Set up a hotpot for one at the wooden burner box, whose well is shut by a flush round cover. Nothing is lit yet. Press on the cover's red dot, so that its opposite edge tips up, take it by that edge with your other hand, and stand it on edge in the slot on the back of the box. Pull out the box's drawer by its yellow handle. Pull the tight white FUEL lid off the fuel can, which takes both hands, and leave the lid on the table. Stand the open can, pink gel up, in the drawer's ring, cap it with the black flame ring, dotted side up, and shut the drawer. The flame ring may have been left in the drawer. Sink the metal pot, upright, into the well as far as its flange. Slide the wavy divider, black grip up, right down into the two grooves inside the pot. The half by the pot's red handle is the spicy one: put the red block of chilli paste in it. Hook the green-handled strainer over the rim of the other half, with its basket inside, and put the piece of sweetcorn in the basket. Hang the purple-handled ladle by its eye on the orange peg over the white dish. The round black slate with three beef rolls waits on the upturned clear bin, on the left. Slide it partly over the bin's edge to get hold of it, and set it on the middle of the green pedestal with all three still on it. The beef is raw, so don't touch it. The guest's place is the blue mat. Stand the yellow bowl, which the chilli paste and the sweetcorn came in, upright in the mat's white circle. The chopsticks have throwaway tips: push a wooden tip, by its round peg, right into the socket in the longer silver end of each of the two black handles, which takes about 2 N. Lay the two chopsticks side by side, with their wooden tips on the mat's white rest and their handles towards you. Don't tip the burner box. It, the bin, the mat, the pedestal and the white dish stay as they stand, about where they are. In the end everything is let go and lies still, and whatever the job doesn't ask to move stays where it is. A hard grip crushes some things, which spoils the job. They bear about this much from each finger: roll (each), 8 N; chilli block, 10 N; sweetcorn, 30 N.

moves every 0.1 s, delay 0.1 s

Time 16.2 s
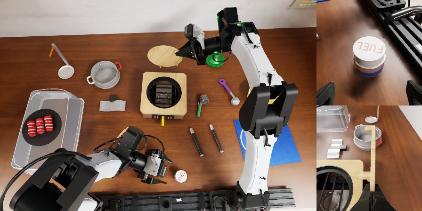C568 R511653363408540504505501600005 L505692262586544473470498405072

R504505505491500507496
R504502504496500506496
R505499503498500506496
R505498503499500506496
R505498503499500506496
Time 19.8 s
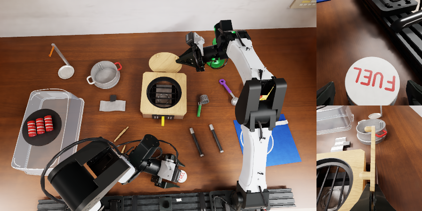C568 R512665363406534499504514599005 L516697259586543473470499405072

R500495500
hold
hold
hold
hold
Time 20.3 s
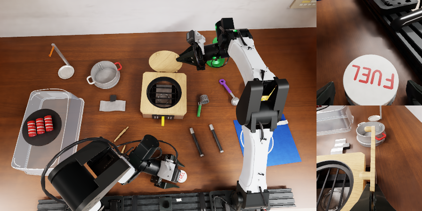C568 R512663363406534500504512599005 L516697259586544473470499404072

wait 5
R500504499
R499507498498500500497
R499509497
R499508498
R499509498
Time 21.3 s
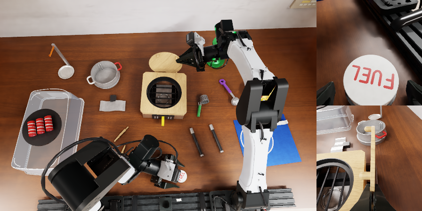C568 R512664363406534500504512599005 L516697259586544473470499404072

R499508499
R499508499
R499508499
R499507498
R499507498
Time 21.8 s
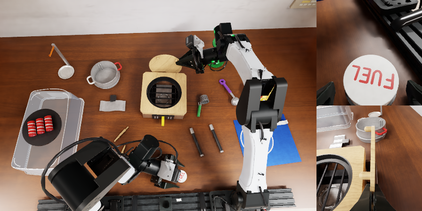C568 R512668362406534500504512599005 L516697259586544473470499404072

R499508498
R499507498
R499508498
R499508498
R499507498
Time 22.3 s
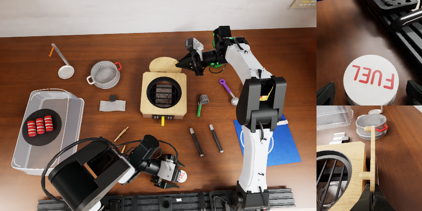C568 R512671362406534500504512599005 L516697259586544473470499404072

R499508498
R499508498
R499509498
R499509499
R499508500
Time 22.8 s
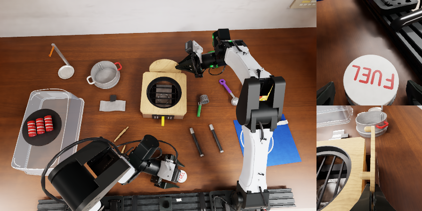C568 R512674361406534500504512599005 L516697259586544473470499404072

R499509500500500500497
R499509500
R499508499
R499506499
R499506499
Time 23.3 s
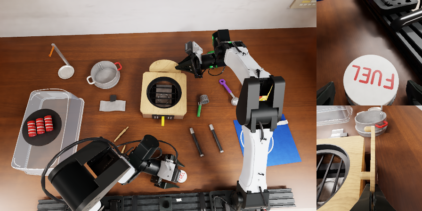C568 R512675362406534500504510599005 L516697259586544473470499404072

R499506499
R499506499
R499506499
R499505499
R499505500
R499504500
R500504500
R500504500
R500504500
R500504500
R500504500
R500504500
R500503500
R500503500
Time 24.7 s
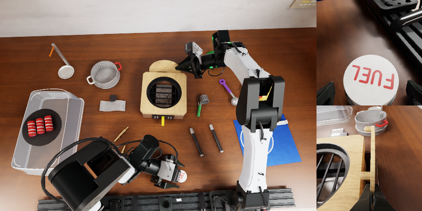C568 R512675362406534500504511599005 L516697259586544473470499404072

hold
hold
L501500500500500500460
L500500500500500500460
L500500500500500500460
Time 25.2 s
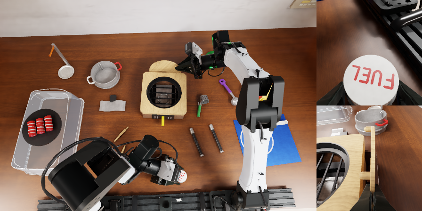C568 R512676362406534500504511599005 L516697259586544473470499404048

L500500500500500500460
L500500500500500500460
L500500500500500500460
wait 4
R500500500500500499521 L503485504502500498490
R500500500500500499521 L505471508505500495490
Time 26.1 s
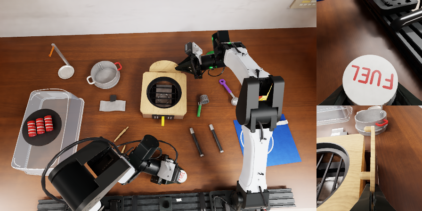C568 R512676362406534500504511599007 L516697259586544473470499405044

R500500501500500499514 L507464510507500493490
L508460523508497493490
R500497501 L506462531506495495490
R500496501 L506460540507493494490
R509492505504500500500 L505462547506491495490
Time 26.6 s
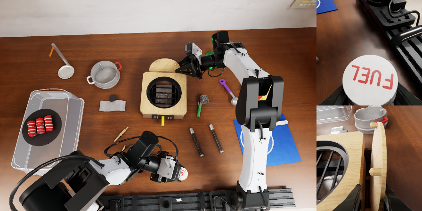C568 R512677362406534500504512599024 L516688262587543476473500404044

R517489508507500500500 L501468549502490498490
R519489509510500501500 L500473544502491499490
R523489502510499500500 L501470545503491498490
R523488493507499498500 L501467546503491498490
R519485492509498498500 L501467546503490497490
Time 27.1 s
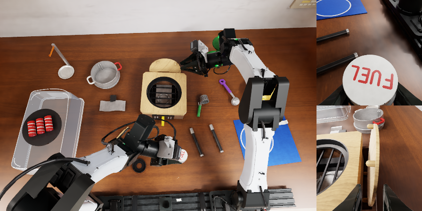C568 R518674362406535501505510599024 L515682276588545485485496401044

R514482481508497497509 L501467546504490497490
R509477469505497497509 L500469544503490498490
R506473459504497497505 L500469545503490499490
R505472468505498498500 L500474537503492499490
R506473467505498498507 L500476534503492499490
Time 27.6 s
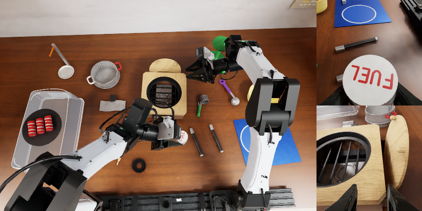C568 R522672352408538498503512599033 L516673290589545494495496400044

R507476463505498497507 L501478532502493499490
R508477459505497496500 L502477534503493499490
R508473458508497496507 L501481528503494499490
R508474457509497496507 L499487520502495499490
R507477460509497496500 L498491514502496499490
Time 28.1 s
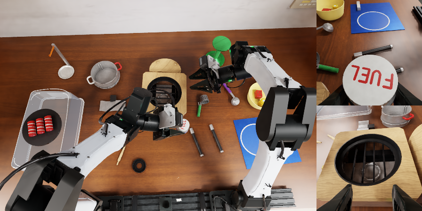C568 R525665338409542496501511599045 L516668298590544500501497400044

R507478460508497496508 L498491513502497499490
R508480457507497496508 L499491512502497499490
R508481458507497497500 L499491512502497499490
R507481458507497497507 L499491511502498499490
R507482457507497496507 L500493508
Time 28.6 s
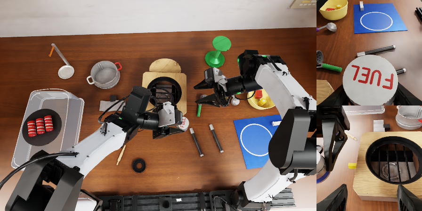C568 R527658322411546495498506600055 L516667300590544502503497400044

R506483458506497496500 L500496504
R505487471506497497500
R503490475506498498506
R501493475505498499506
R500492474505498500500
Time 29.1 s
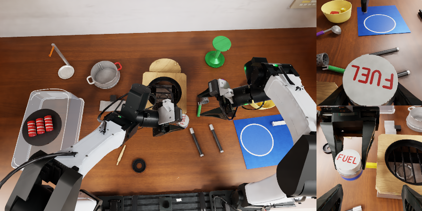C568 R528653311413549495495502600064 L516666301590543503504499400044

R500490477505498500500
R500494483504499500500
R497499487
R495502489501499500500
R494503490
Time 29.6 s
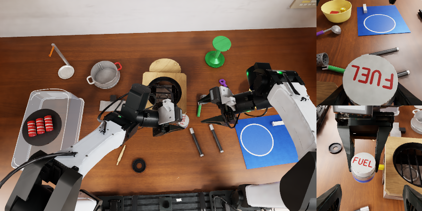C568 R528651306413550495494499600066 L516666301590544503504498400044

R492503490
R490504489
R490503489499500500500
R493501490
R495499490
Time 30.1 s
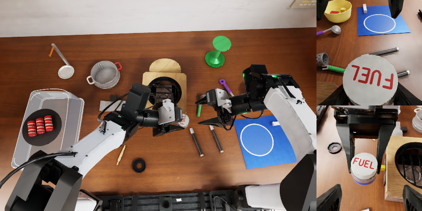C568 R526653305414550495494499600066 L516666301590544503504498400044

R497498491
R497498492
R497498492
R497498492
R497498494
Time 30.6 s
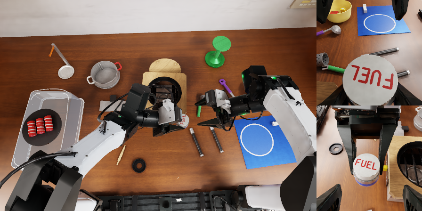C568 R526653304414550495495501600066 L516666301590544503504498400044

R498499497
hold
hold
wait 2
R493504494497500500500
R486509489494500500500
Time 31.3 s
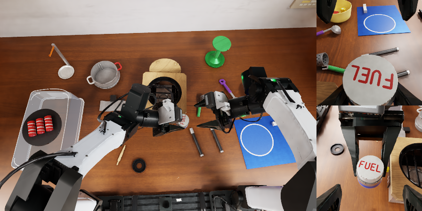C568 R525653303414550495494500600066 L516666301590544503504498400044

R488508489493500500500
R489508495495501500500
R489508501
R488508500499501499500
R492505499497501499500
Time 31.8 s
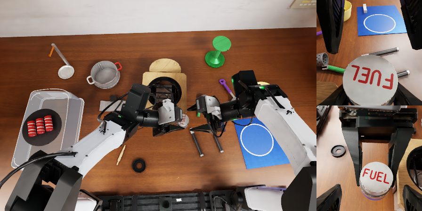C568 R520657301414550493493501600066 L516666301590544503504498400044

R494504500498502499500
R495504502
R494504502499501500500
R493504502500501500500
R493505502
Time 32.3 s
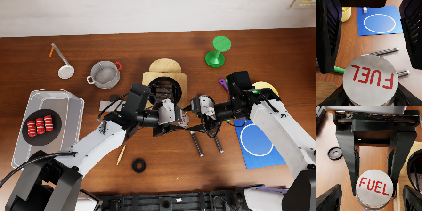C568 R516658301414550494493500600066 L516666301590544503504498400044

R494504500
R498502500
hold
hold
hold
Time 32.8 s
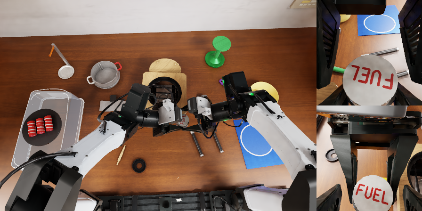C568 R514659301413550494494500600066 L516666301590544503504498400044

hold
R501501501501500499460
R500501501501500500460
R500500501501500500460
R500500500500500500462
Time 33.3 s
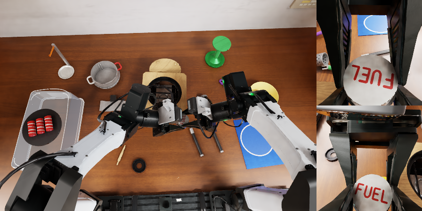C568 R514660302414550495494500600040 L516666301590544503504498400044

R500500500500500500462
R500500500500500500462
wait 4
R500494501 L500504499
R500490502501500500490 L500506498
R500486504502500500490 L499509497
R499483506504500501490 L498510496
R498483506504500502490 L498512496
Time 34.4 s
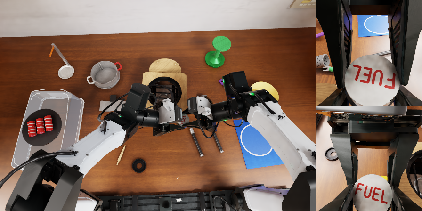C568 R515659302414551495494500600040 L516666302590543503504499400044

R498482504502500502490 L497514496498500502490
R498480502 L497515496498499503490
R498478501500499502490 L497516497498499503490
R498477502501499503490 L497517499499498503490
R497479503502499504490 L496518500499497504490
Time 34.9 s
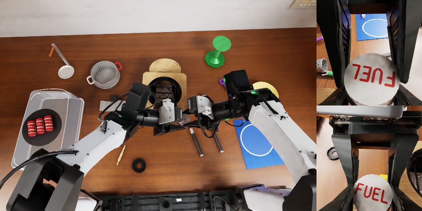C568 R515658301415553495495502600040 L517665301592540501501500400044

R496481503503499505490 L495520500498497505490
R496481503503499505490 L495520499497496506490
R496481502503499505490 L495521500498496506490
R496481502503499505490 L495520500498496506490
R496481503503499505490 L495519499498497505490
R496486503503499504490 L497511498499498503490
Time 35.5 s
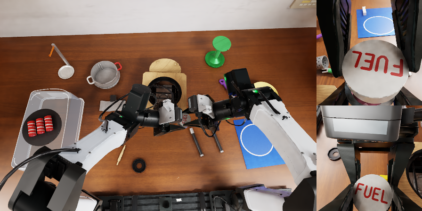C568 R515655301415553495495501600040 L517668302590543503504499400044

R498495502 L500498498
L502494497
L502493497501502498490
R500502501 L502493497501502498490
R500502501 L502493497501502498490
R500502501 L502493497501502498490
R500502501 L502493497501502498490
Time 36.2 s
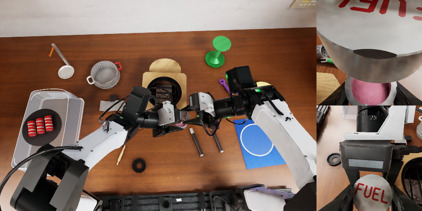C568 R514652302413550496494499600040 L516671302589546504506498400044

R500503501 L502494498
R500503500 L501496499
R500503500 L501498499
R500503500
R500503500
